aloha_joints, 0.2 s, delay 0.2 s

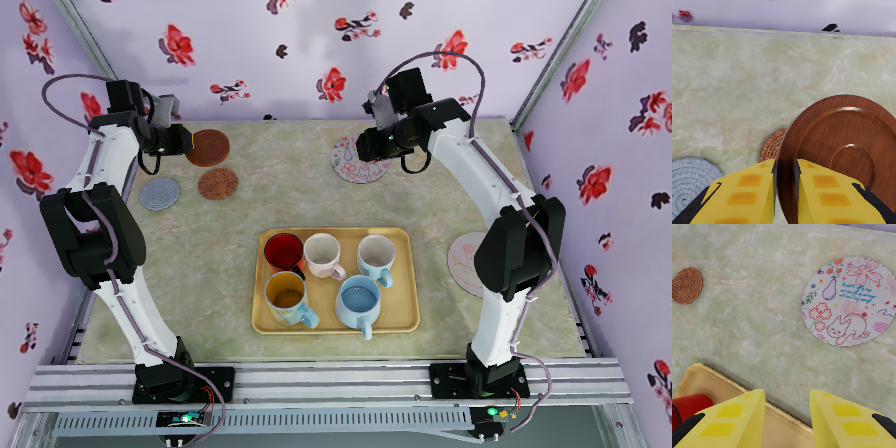R joints 22 112 108 -52 -13 5, 450 -86 213, 42 42 -80, 41 -88 -24, 28. L joints 12 117 102 -40 19 7, 526 353 156, 60 -22 -77, -10 -97 20, 11. Camera -114 1 854, 51 -2 -86, -1 -100 1
[0.201, 2.046, 1.788, -0.697, 0.340, 0.122, 0.12, 0.377, 1.949, 1.893, -0.913, -0.232, 0.086, 0.30]

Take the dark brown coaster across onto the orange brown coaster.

[0.230, 2.153, 1.659, -0.538, 0.380, 0.169, 0.00, 0.377, 1.949, 1.891, -0.913, -0.232, 0.086, 0.31]
